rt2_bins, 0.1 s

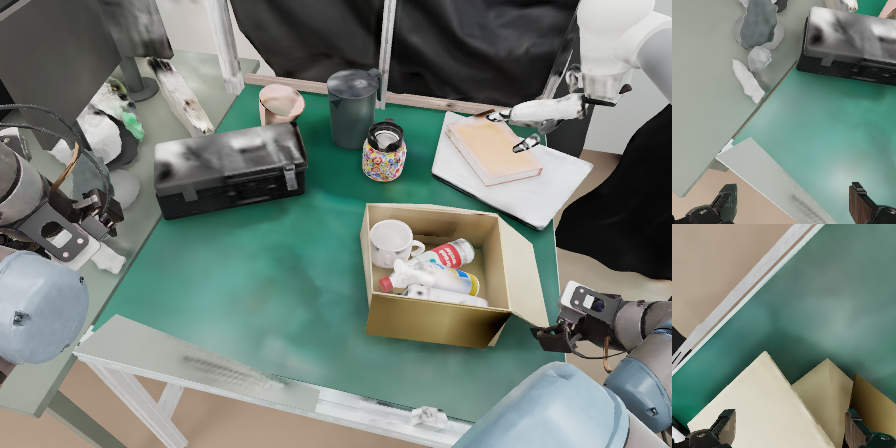R 421 -389 130, 52 29 -80, -54 84 -4, 87. L 410 359 371, 35 5 -94, 37 -93 9, 87. Camera 0 -1 892, 65 0 -76, 0 -100 0

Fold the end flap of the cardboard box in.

0 126 125 120 132 123 124 1 128 128 128 128 128 128 0
